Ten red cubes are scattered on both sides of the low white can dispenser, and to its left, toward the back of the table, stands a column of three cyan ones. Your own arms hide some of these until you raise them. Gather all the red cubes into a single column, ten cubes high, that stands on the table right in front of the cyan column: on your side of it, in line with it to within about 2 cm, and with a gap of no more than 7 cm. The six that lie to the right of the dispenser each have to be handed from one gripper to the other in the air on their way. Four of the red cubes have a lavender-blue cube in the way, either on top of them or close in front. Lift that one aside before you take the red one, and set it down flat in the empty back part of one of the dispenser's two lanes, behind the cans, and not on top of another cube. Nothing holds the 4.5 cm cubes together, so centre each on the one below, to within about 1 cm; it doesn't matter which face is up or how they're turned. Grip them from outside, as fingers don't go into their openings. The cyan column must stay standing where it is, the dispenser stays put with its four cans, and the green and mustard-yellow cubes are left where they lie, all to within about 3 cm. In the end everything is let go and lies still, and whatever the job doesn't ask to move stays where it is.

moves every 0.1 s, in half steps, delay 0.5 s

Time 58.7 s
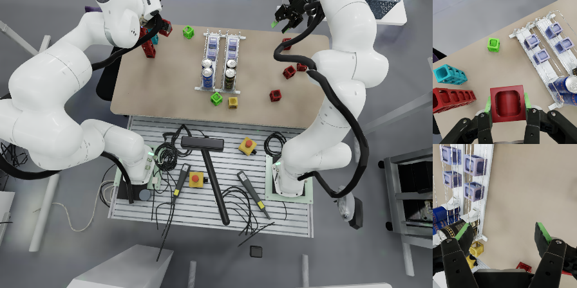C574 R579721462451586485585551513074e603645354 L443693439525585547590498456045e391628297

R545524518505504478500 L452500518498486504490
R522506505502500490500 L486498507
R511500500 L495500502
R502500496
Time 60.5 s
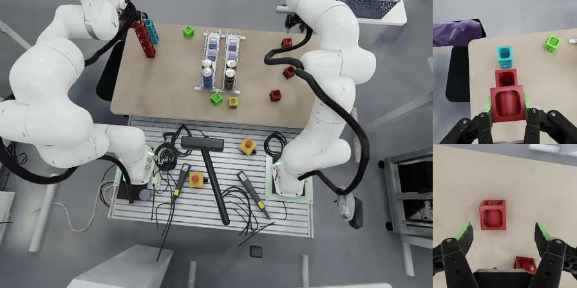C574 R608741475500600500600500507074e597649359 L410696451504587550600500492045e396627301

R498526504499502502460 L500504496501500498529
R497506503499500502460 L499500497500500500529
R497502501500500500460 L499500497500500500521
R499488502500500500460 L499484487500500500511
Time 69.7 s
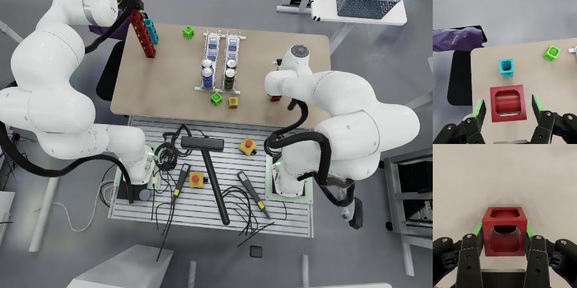C574 R582758391500600500598500518045e592624295 L410690458504587550600500492073e396626307

R412410553477490560490 L619476455502530496500
R409412560480490559490 L625484458502538496500
R404414557480490559490 L631492458502542496500
R405416556480490559490 L631496463502542496500
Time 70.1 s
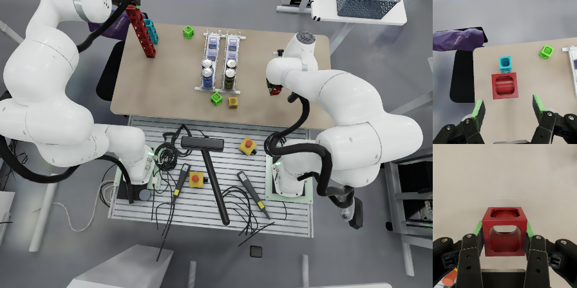C574 R576743394491600498598510519045e594625291 L412678451504586550600500491074e396627300

R407418561480490559490 L631498467503542497500
R406418563482490560490 L633500473504542495500
R402418561482490560490 L635504473502542495500
R404420562480490559490 L633504473502542496500
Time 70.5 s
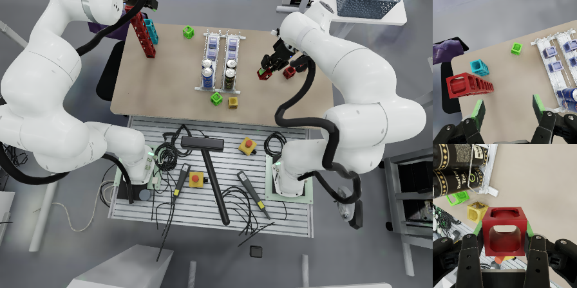C574 R557723404451586482583551521045e598624304 L436672442517586549595500468074e393628295

R409426560482492555490 L635504473502542496500
R414430558483492552490 L637504474502542496500
R440450541488494536490 L629506477502540496500
R463468527492496523490 L621504480503538497500
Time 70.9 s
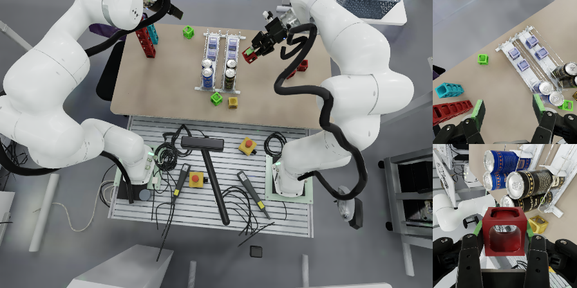C574 R536705415422554468551584515045e599628325 L464672434532584543580500440074e392627299

R490486513496500509490 L585502486502526496500
R498494504 L554500492501516498500
R504502502 L517498497501508498500
L506498496
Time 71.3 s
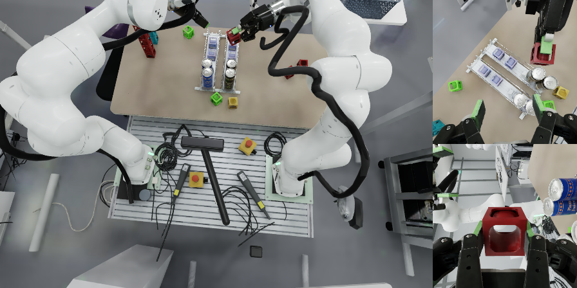C574 R518690426411516458515599505045e598637344 L492673428545583532558500419074e395626309

hold
hold
hold
hold
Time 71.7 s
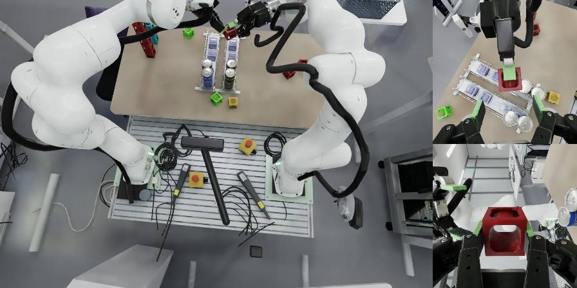C574 R514687428410508457508600503045e597641349 L508674425551582525544500410074e399625316

hold
hold
hold
L513516501
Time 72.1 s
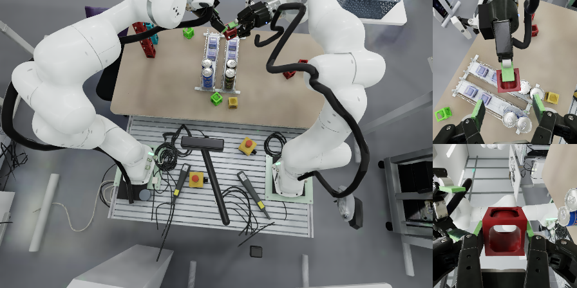C574 R515687428410508457508600503045e598641349 L508674425552582525543500410074e400625317

L524532504
L542558515
L548570524
L537552519500498500460
L523528513500498500460
L507502503500500500460
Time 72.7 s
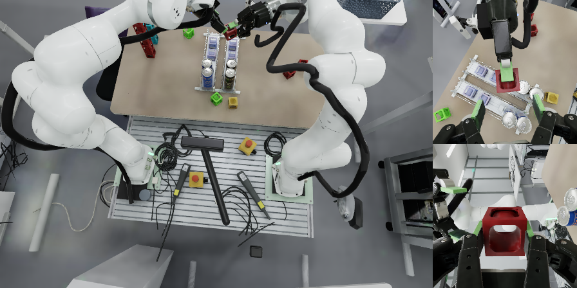C574 R515688428410508457508600503045e598641349 L509676425552582524543500410074e400626318

L501502503500500500460
L501502503499500502460
L502502501499500502460
R499498502500500500529 L502502501499500502460
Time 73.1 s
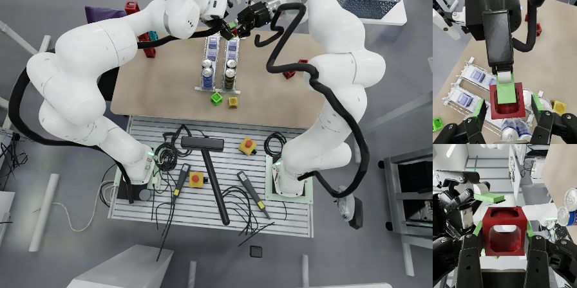C574 R515688428410508457508600503045e598641349 L517688428552582525543500410065e405626324

R501498503500500500529 L502502501500500500460
R516496509500500500529 L488504492
R533498515500500500521 L473502488
R571508523500502496512 L432488480500496500490
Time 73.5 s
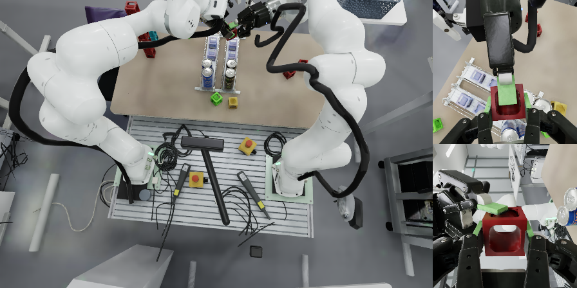C574 R515688428410508457508600503045e598641349 L517688428552582525543500410045e406626324

R596518526498506490500 L404474479500494500490
R609538516492520470500 L379470491499482502490
R606554504486534454500 L374474502497470501490
R595562490486540443500 L371482518498464504490
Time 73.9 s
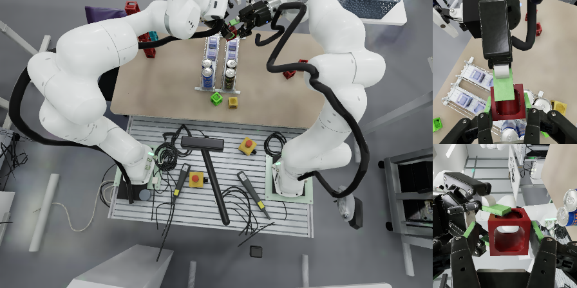C574 R516687430410508457508600503066e598641349 L516688428552582524543500410045e404626323

R591562484485540445500 L373482519498462504490
R591570489485540445500 L372482525498462504490
R593572489485542445500 L374484526499462502490
R593568485484542442500 L374484531497462501490
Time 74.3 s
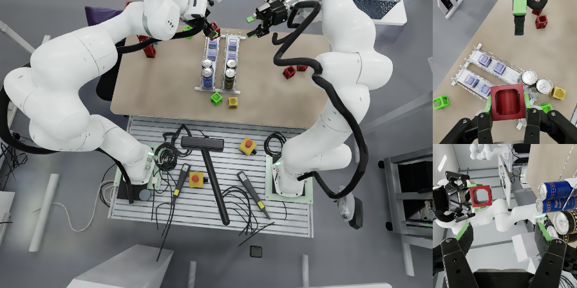C574 R536693436408520467523597496074e603640347 L496683426549582529552499415045e396626311

R593568485484540442500 L374486531497462503490
R593570483484540444500 L375486533497462503490
R595570484484540444500 L376486536498460504490
R597566480484540442500 L376486536498462504490
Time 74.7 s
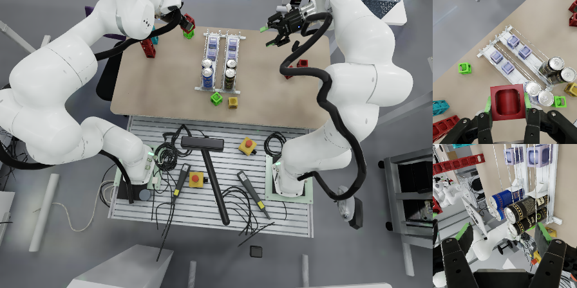C574 R557707435417554490555579474074e603630330 L469680431538584540574499433045e391627300

R596564482484540442500 L379484535497462503490
R596562482485540445500 L386484534497464503490
R598560483485540447500 L391488536497466503490
R572542487488528459500 L427492526499476502490
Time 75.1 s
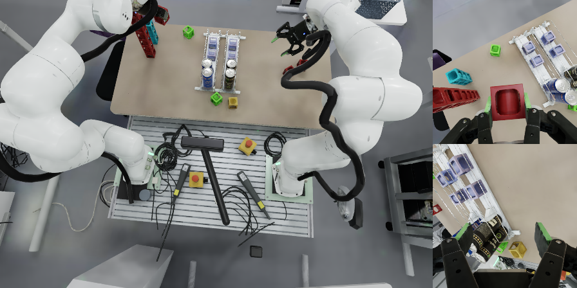C574 R577721432445583503569548446074e602626319 L443677438524585547590498457045e391628295

R548526491493518473500 L453494516499486502490
R521508497497508488500 L485496504
R512502497 L495498502
hold
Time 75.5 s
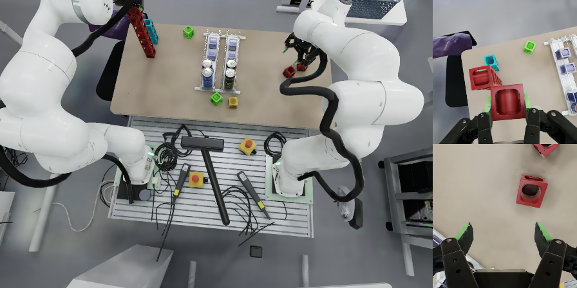C574 R597734429483599504561513422074e601626316 L418674445509586550599499483045e394628295

R503502497
R502502496
hold
hold
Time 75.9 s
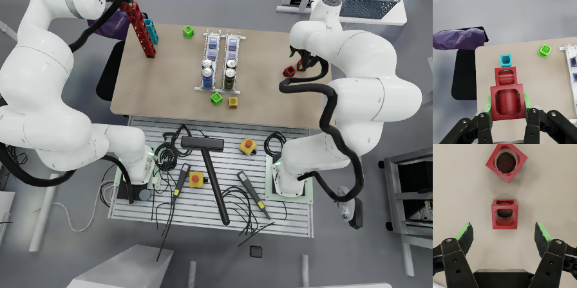C574 R605739428500600500553500415074e601626318 L409673448504587550600500492045e395627297

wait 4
R498512499 L499502517
R496524498 L501504536
R492558499 L502512549
R491580500 L504520550
R493580501 L501520527
R498562504 L500518509
R499534502502500501460 L500510496500502500529
R499522502502500501460 L500506496500502500529
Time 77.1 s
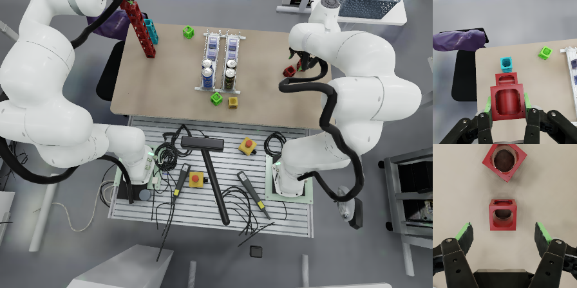C574 R605743427500600499553499415074e601626320 L409674453504587550600500493045e395627301

R499508502500500500460 L499502497500500500529
R499502502500500500460 L501500498501500498521
R499482502500500500460 L500488489501500498511
R500466500500500500460 L499474482
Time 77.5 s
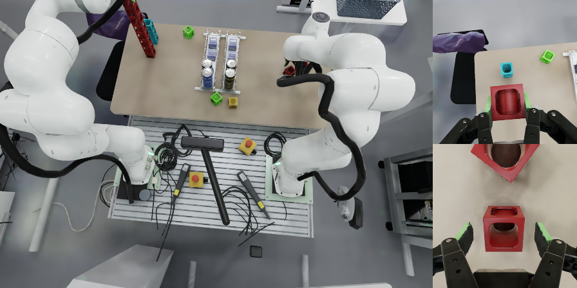C574 R604757426500600499553499415072e601628327 L410678458504587549600500492045e396626307

R476428500501496507460 L502450466
R453404501504490515460 L504434458
R419398500508476535490 L534442454500506500500
R405406501513464550490 L560460455500510500500
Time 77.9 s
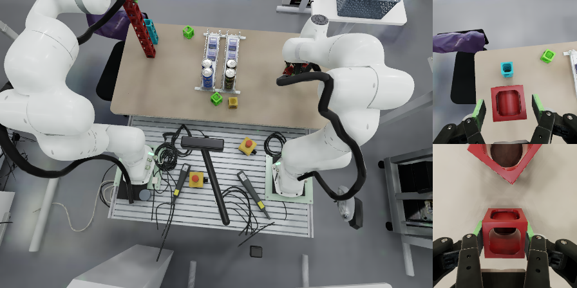C574 R604759427500600500553500415045e601629327 L409678458504587549600500492073e396626306

R397420504516460558490 L599484457501522498500
R395420505516460558490 L611494458502532496500
R389422502516458558490 L622504459503538497500
R390424505516458558490 L619508464503538497500
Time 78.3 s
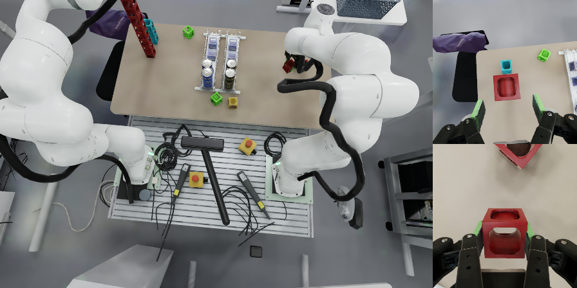C574 R597743427492600502559506419045e601626320 L410667452504587550600500492074e395627301

R391428508516460558490 L622512468503538497500
R388430509516460558490 L619512470502538496500
R387430506516458558490 L622516474502538496500
R389430507516458558490 L623518475502538496500
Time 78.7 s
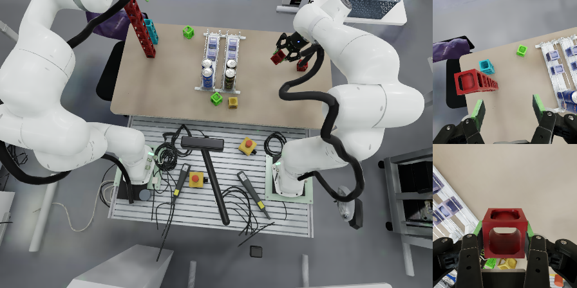C574 R576726427454588504571540441045e600625314 L431663443514586549596500474074e394628296

R388432509515460555490 L623516475504538495500
R388432509515460555490 L622516474504538495500
R392432506515460553490 L620518478502538496500
R400436507514462552490 L622520478502538496500
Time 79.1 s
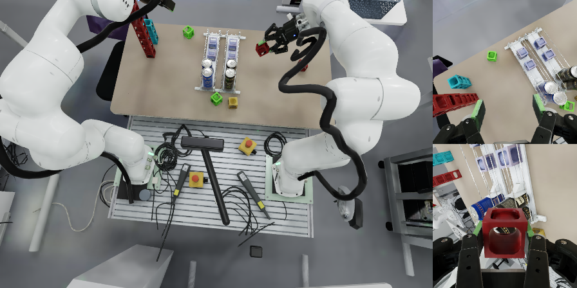C574 R552710427422562493561573469045e600627321 L456666436528585545585499448074e392627298

R430456508508474536490 L617518480502536496500
R455472506505484522490 L606516480502534496500
R483484503505494509490 L570508486501522498500
R496490500 L545504494501514498500
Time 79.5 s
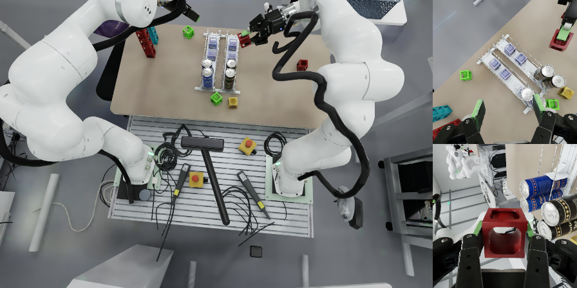C574 R528696427408529472531595494045e599633336 L482669430541583537567500426074e393626305

L515500496503506499500
L506500496
hold
hold
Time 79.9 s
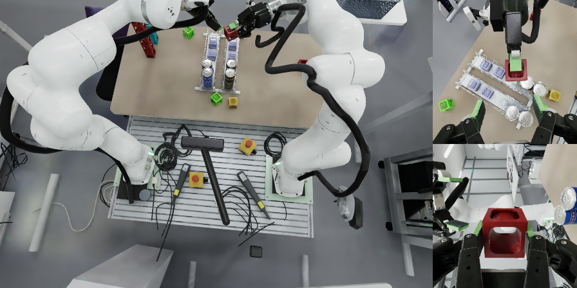C574 R515688428410509457509600503045e597640348 L505674426550582526547500412074e398625314

hold
hold
L513514499
L528530502
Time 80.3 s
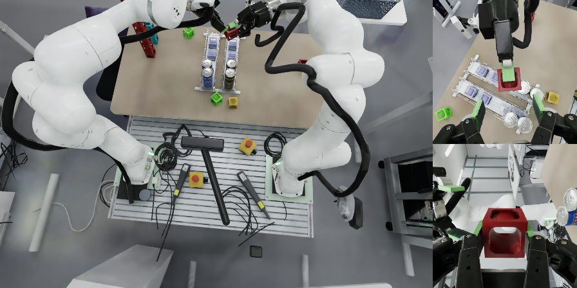C574 R515687428410509457508600504045e597641349 L508674425551582525543500410074e400625317

L544556514
L549572522
L537556521498500499460
L524530511500500500460
L507502503500502500460
L502500501500500500460
